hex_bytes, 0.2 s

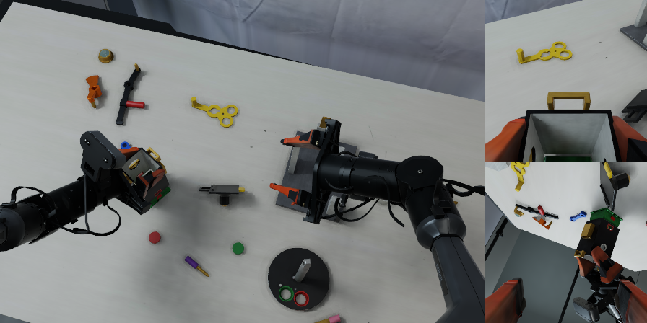R 71 701 322, -77 51 38, -23 33 -92, 70. L -180 788 364, 61 49 62, 72 -1 -70, 58. Camera 895, 0 91 42, 100 0 0

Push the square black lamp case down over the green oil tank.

8008008008008008004FE7C17FC81681A7EA818D3A
